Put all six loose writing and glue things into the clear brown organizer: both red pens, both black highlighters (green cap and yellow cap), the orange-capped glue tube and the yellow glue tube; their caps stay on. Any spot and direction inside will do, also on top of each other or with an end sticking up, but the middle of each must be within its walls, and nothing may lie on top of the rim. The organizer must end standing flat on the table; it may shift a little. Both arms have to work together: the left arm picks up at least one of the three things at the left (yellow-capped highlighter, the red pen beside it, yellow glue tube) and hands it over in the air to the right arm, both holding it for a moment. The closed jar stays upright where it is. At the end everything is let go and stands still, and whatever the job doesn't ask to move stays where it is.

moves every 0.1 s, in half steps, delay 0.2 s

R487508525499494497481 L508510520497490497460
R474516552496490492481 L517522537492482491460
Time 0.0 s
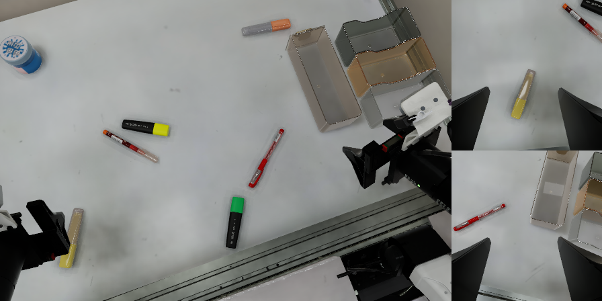C575 R556640297453546575584497554082 L416647262481563575597501524082

R473514554496488492486 L516520541492480491472
R466508569502484494500 L511514548495474490500
R462488576509480497500 L504494552501466492500
R453476590516476497500 L508478564507464492500
R457464576517480499500 L506470559511470493500
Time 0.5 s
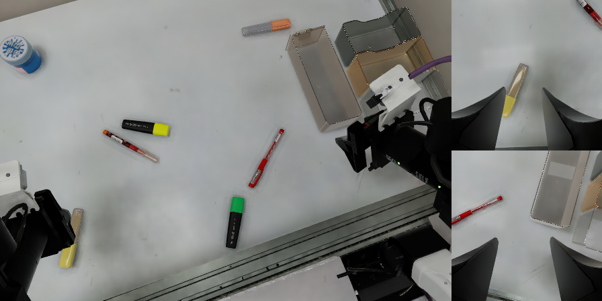C575 R554650303454559567582499557063 L419656264480573565595500530042

R456462582517478499500 L502480556509468492500
R455462584520476498500 L504484556507466492500
R448460599518474498500 L512486565505464491500
R456466582517478499500 L509486556504470493500
R456470580515478499500 L509490549503468492500
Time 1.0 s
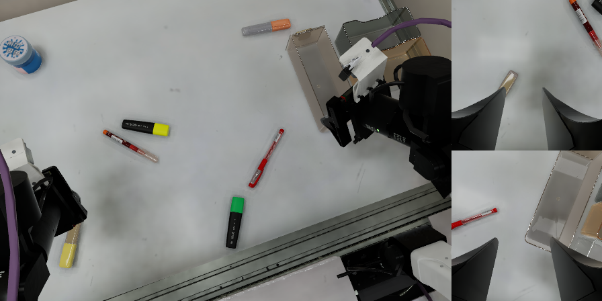C575 R547654318451565558574496567063 L422658273473577558588496546042

R454470580513476498500 L507492547501466492500
R447472596512474496500 L513494555497464489500
R457474578511478497500 L511496544499470491500
R458480575509478497500 L510498539497470491500
R457482572509476497500 L513500538496468492500
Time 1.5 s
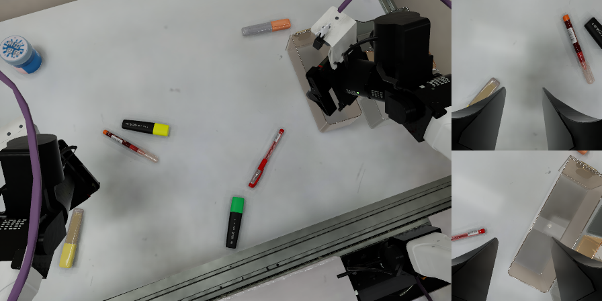C575 R542657331449569552567494574063 L425661281469580551580494559042

R449484588506472496500 L517500550495466490500
R457490564503476497500 L514500541496472492500
R458496556500476494500 L512504534494470492500
R459496554498476493500 L512502534494468492500
R450496572498472493500 L516504546492466491500
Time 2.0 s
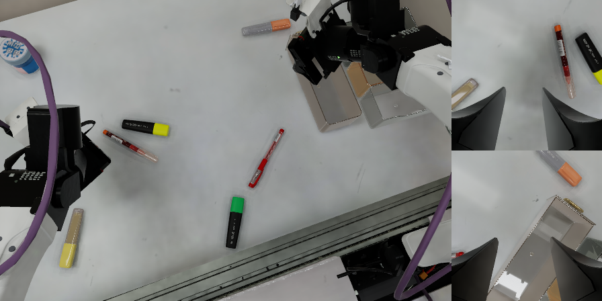C575 R536659346447571546559491580063 L428665288467585541570493571042

R454496554497476495500 L513504536494472494500
R456508542496476494500 L513508530492472493500
R458514538492474491500 L514506528490470492500
R447514556494472492500 L518506542490466492500
R456512544496476494500 L516506533492472493500
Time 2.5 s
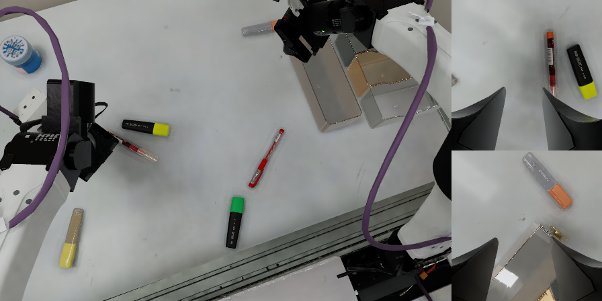C575 R531663359448576539550490586063 L431668295467589531557493582042

R460524531492476493500 L517512525490472492500
R461528527491474490500 L518510521488472492500
R454528544492472491500 L522508535489470490500
R458526530492476493500 L521508526490474492500
R466528512489480494500 L525514521487472489500
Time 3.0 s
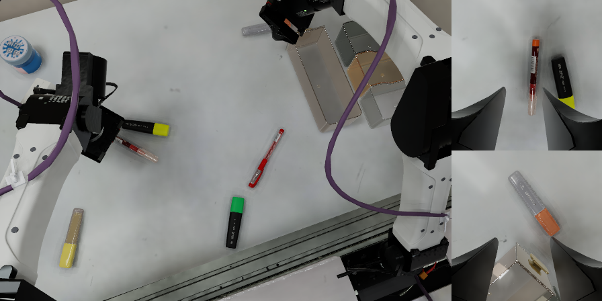C575 R525670374449580531539489592063 L434671304467592521541494591042

R472518501491484497500 L526514517485472487500
R472506508496486501500 L529510527485472487500
R473502504495488503500 L525512515485476489500
R477498494495490503500 L524510504484478490500
R480492485495492503500 L521506494486482491500
